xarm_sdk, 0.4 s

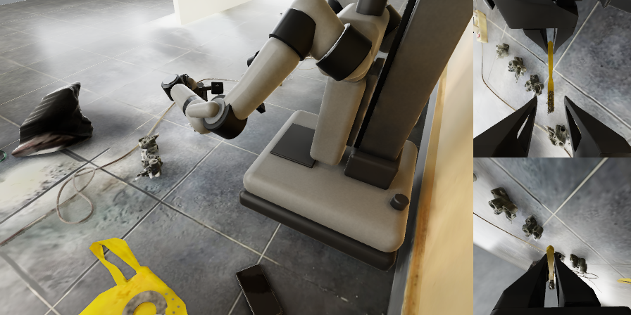R 396 -41 183, 54 -1 -84, -55 75 -36, 11. L 465 31 227, -8 -48 -87, -55 76 -36, 45. Camera -100 738 782, 38 -64 -67, -86 -51 -1
right.set_servo_cartesian([396.4, -40.5, 182.6, -156.7, 23.8, -134.1])
right.set_gripper_position(105)
left.set_servo_cartesian([465.3, 31.1, 226.9, -157.4, -18.8, -151.8])
left.set_gripper_position(429)

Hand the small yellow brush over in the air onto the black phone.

right.set_servo_cartesian([396.5, -40.4, 182.6, -156.7, 23.8, -134.1])
right.set_gripper_position(0)
left.set_servo_cartesian([457.8, 10.9, 196.2, -157.4, -19.7, -151.7])
left.set_gripper_position(8)
